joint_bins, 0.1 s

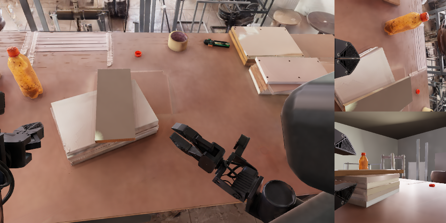R joints 26 -13 16 -107 -89 6 18, 395 -61 98, 89 46 -1, 0 -2 -100, 51. L joints 0 33 15 -134 22 75 -28, 484 297 186, 70 -32 -64, -42 -91 -1, 0. Camera 76 189 728, 50 -33 -80, -42 -90 11

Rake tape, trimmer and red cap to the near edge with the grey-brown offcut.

124 125 136 131 126 121 128 124 131 127 131 124 128 129 129 0
